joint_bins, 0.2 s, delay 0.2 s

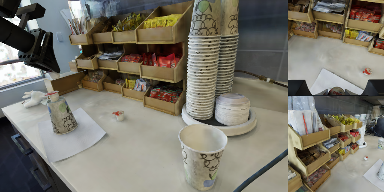R joints 9 87 99 -49 -4 -5, 395 72 217, 77 20 -61, 27 -96 2, 33. Camera 206 -502 320, 67 63 -39, 66 -75 -10

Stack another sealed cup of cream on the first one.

128 132 126 127 128 128 107
